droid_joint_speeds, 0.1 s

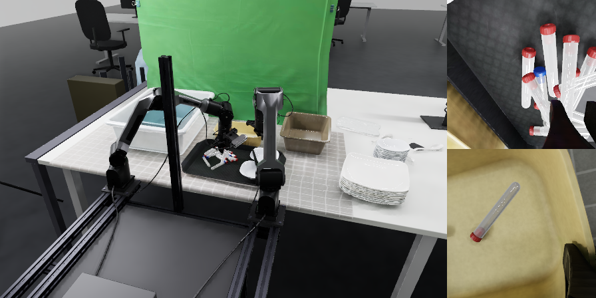R joints 15 115 -81 -8 40 32, 446 -192 57, 33 -1 -94, -19 -98 -6, 8. L joints -61 124 -97 20 66 52, 280 -52 57, 27 12 -95, -85 49 -18, 23. Camera -906 -398 774, 83 24 -50, 28 -96 0

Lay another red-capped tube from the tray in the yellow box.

[0.00, 0.00, 0.00, 0.00, 0.00, 0.00, 0.98, 0.01, 0.03, 0.00, 0.00, -0.01, 0.00, 0.76]
